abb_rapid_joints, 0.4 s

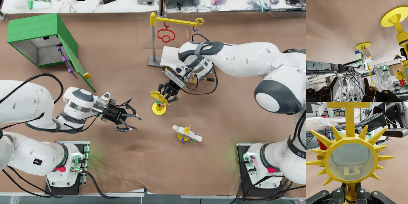R joints 43 35 -3 -111 74 104 -145, 277 14 110, -67 65 -35, 70 71 0, 17. L joints -19 -6 -24 -165 -105 117 -8, 149 123 160, -31 -86 -40, 88 -42 22, 46. Camera -38 26 1051, 32 2 -95, 0 -100 -2
T_ROB_R: MoveAbsJ [42.9,35.1,-3.3,-110.8,74.2,103.8,-145.3], vmax, fine, tool0;
T_ROB_R: g_MoveTo 17.1;
T_ROB_L: MoveAbsJ [-18.9,-5.7,-23.7,-164.6,-105.3,116.9,-7.9], vmax, fine, tool0;
T_ROB_L: g_MoveTo 46.1;

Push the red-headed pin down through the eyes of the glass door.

T_ROB_R: g_MoveTo 0.1;
T_ROB_L: MoveAbsJ [-1.4,4.9,-30.9,-164.9,-126.6,104.1,-5.8], vmax, fine, tool0;
T_ROB_L: g_MoveTo 45.9;
